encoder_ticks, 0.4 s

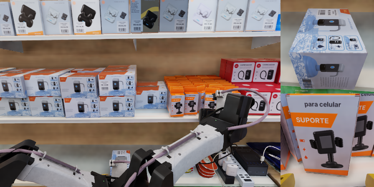R joints -54 72 78 -18 -48 -8, 312 -443 323, 99 -8 -13, -8 -100 -1, 67. L joints -71 100 61 -8 -68 -45, 274 -83 75, 96 7 -26, 7 -100 -1, 93. Camera -321 -173 577, 96 1 -26, 1 -100 0
1439,2865,2936,1844,1504,1955,67,1241,3191,2737,1962,1270,1539,93

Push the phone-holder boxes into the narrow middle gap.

1450,2854,2936,1850,1525,1968,66,1241,3191,2737,1962,1270,1539,94
